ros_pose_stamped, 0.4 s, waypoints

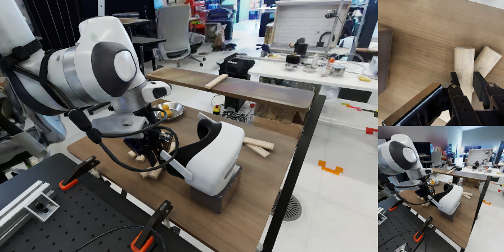R 448 -2 35, 7 -20 -98, -30 93 -21, 23. Camera 196 -318 404, 65 52 -55, 60 -80 -4
pose: {position: {x: 0.4484, y: -0.0024, z: 0.0346}, orientation: {x: -0.155, y: 0.982, z: -0.104, w: 0.020}}
gripper: {position: 0.0225}

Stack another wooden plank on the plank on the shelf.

pose: {position: {x: 0.5636, y: -0.0025, z: 0.1495}, orientation: {x: -0.104, y: 0.989, z: -0.104, w: 0.010}}
gripper: {position: 0.0000}
